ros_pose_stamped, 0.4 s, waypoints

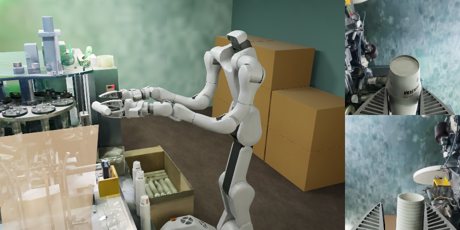R 604 -119 568, 94 34 0, 0 -1 -100, 63. L 604 -39 556, 95 -32 -2, 0 -4 100, 50. Base. Camera 756 1666 1132, -28 -90 -34, -95 30 0
right_pose: {position: {x: 0.6040, y: -0.1187, z: 0.5679}, orientation: {x: -0.581, y: 0.406, z: -0.407, w: 0.576}}
right_gripper: {position: 0.0629}
left_pose: {position: {x: 0.6041, y: -0.0386, z: 0.5562}, orientation: {x: 0.587, y: 0.404, z: 0.419, w: 0.563}}
left_gripper: {position: 0.0496}
base: {forward: 0.0000, left: 0.0000, turn_left: 0.000}

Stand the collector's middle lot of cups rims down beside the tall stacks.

right_pose: {position: {x: 0.5745, y: -0.2153, z: 0.5669}, orientation: {x: -0.590, y: 0.395, z: -0.483, w: 0.512}}
right_gripper: {position: 0.0643}
left_pose: {position: {x: 0.5591, y: -0.0322, z: 0.4889}, orientation: {x: 0.697, y: 0.316, z: 0.446, w: 0.464}}
left_gripper: {position: 0.0466}
base: {forward: -0.0001, left: -0.0001, turn_left: 0.000}
